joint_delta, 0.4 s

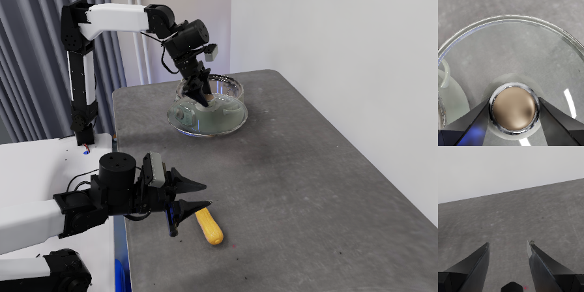R joints 25 38 20 6 22 17, 294 -235 194, 97 5 -25, -1 -98 -21, 35. L joints -28 98 100 -61 0 0, 382 108 219, 42 -22 -88, -45 -89 1, 45. Camera 199 -708 692, 21 77 -61, 97 -26 0

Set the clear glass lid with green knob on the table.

R420412486438440433501 L443513484554493499455
